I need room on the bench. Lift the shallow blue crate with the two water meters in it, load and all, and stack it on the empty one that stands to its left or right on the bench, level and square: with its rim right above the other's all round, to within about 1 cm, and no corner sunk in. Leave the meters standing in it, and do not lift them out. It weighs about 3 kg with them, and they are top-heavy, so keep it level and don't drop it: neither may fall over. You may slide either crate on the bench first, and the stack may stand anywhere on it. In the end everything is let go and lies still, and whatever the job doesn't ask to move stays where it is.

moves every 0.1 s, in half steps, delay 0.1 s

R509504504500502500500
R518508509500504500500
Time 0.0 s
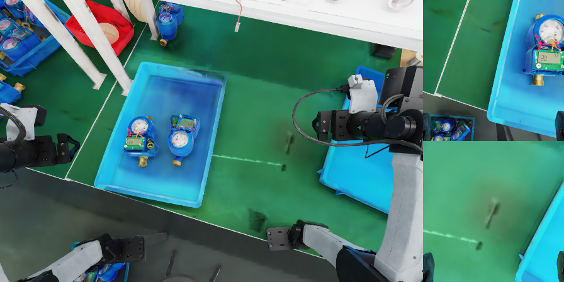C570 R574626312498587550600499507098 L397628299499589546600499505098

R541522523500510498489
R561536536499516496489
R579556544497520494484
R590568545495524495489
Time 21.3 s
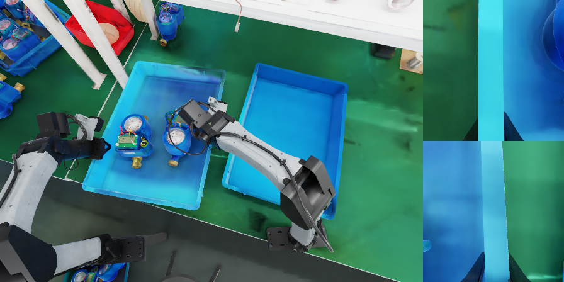C570 R496673331504588548598506480014 L403674317520589541598485484012

R517386513522502500490 L503374530531506504490
R517410505516502499490 L504400522525504504490
R516430501512502498490 L503420518521504502490
R514448499512500498490 L503438514519504503490
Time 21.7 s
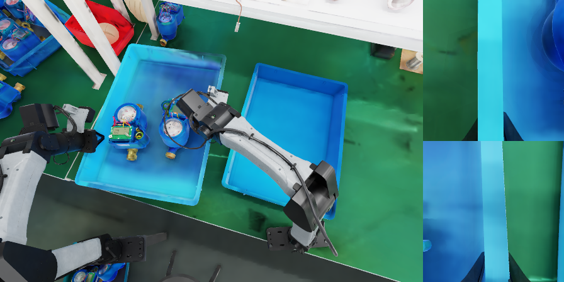C570 R496663333504585552598508480014 L403664319520587545598487483012

R513456502512500498490 L501444514519504503490
R513460502512500498490 L501446514519502505490
R513460502512500498490 L501446516519502505490
R513460502512500498490 L501446514519502503490
R513460502512500498490 L501446514519502505490
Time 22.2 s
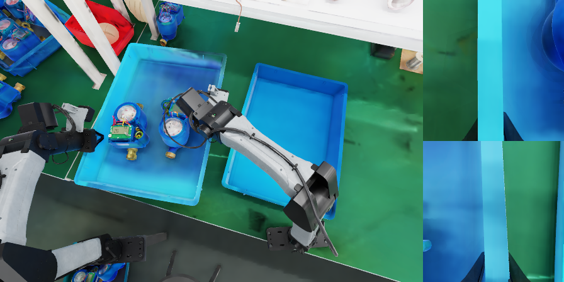C570 R497661333504585552598508480014 L403663319520587545598486482012

R513462502512500498490 L501450514519502503490
R513468502510500498490 L500458512515502503490
R508480501508500497490 L498472511511502502490
R506496501 L495490507
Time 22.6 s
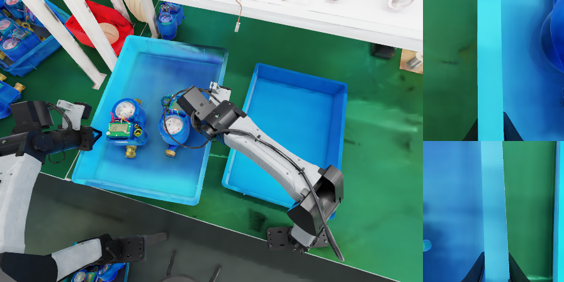C570 R498655333503582557597510480014 L404656321520583552597488480012

R502508500 L494504503
R502514500497498494490 L494510501
R502514500497498494490 L496510501
R502514500497498494490 L496510501
R502514500497498494490 L496510501
R502512500497498494490 L498510500
R502512500 L498510500
R502512500 L498510500
R502512500 L498510500
R500512500 L498510498
R507510503 L504510501
R511510506 L509508504
R528510511 L524510510
R548510516 L536510518
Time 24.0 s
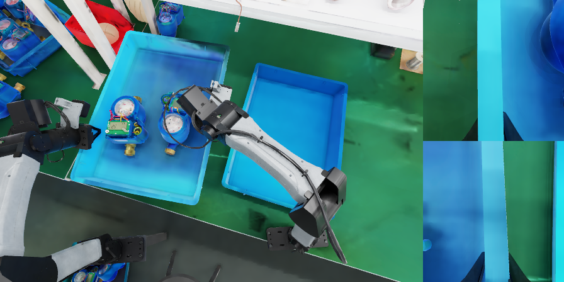C570 R498655333503582557597511480014 L404655322520582553597489480012

R575512519497500496490 L560512526
R594514515 L578516528
R604512511497502496490 L589516529496504501490
R602510514 L589512529
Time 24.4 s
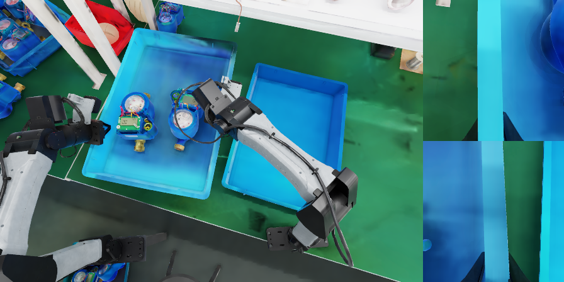C570 R507656337503582557597510480014 L413656326520582553597489480012

R590508512500500498490 L576510525
R587504510500500500490 L573506523
R592498512 L576500525499500504490
R594492513502502502490 L578492528
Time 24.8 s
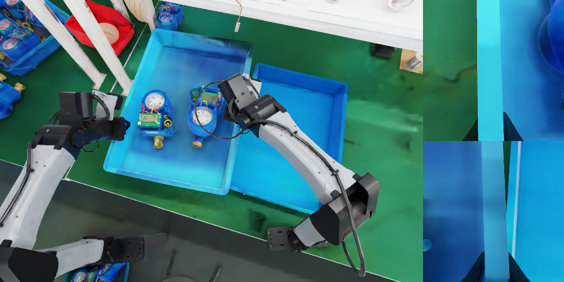C570 R522658340504584555597509479014 L429659329523583551597487478012

R596486513 L583488530503500506490
R596486511507502503490 L580488528503500508490
R589488510507500503490 L574490525503500508490
R589490506507500503490 L573492519502498510490
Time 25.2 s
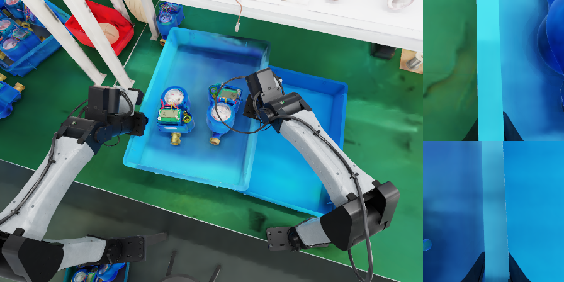C570 R538657342505584554597509477014 L444658333526582551596485476012

R589490506507500503490 L572496517502498510490
R584490505507500503490 L566494514502496512490
R584486503509500504490 L567492512504496511490
R586486501509500504490 L567488510504496513490
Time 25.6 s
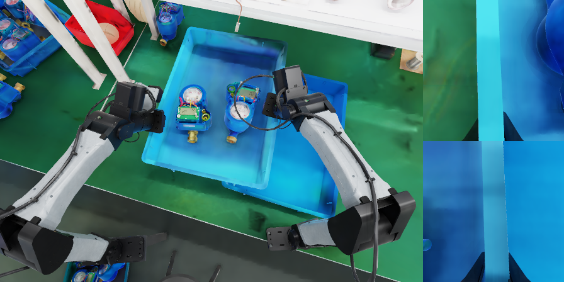C570 R550658342506585553597508476014 L456659335527582550595484475011

R579484500511498504490 L559488510504496513490
R579482498511498504490 L560488505506496513490
R581482497511498506490 L562486503506496513490
R573482497511498506490 L553486500507496515490
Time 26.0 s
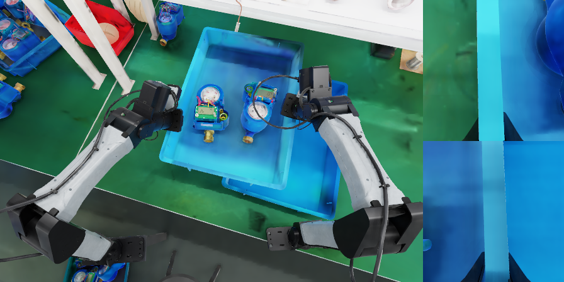C570 R566658341507585552596507474014 L472659335528582549595483473011

R576480494513498506490 L555484498507496515490
R577478490513498506490 L556482496507496515490
R570478491513498506490 L548482495509496515490
R573474489513498506490 L552482493509496515490
